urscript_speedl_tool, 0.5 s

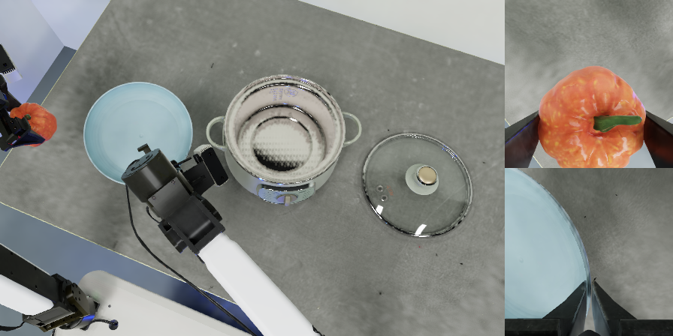R -158 651 207, -32 80 51, 42 60 -68, 3. L -413 633 307, 26 96 5, 60 -12 -79, 76. Camera 802, 0 94 33, 100 0 0

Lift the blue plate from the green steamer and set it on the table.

speedl(in_tool([-0.018, 0.119, 0.168, -0.33, 0.00, 0.00]), a=5) # right
rq_move(255) # right
speedl(in_tool([0.000, 0.000, 0.000, 0.00, 0.00, 0.00]), a=5) # left
rq_move(96) # left
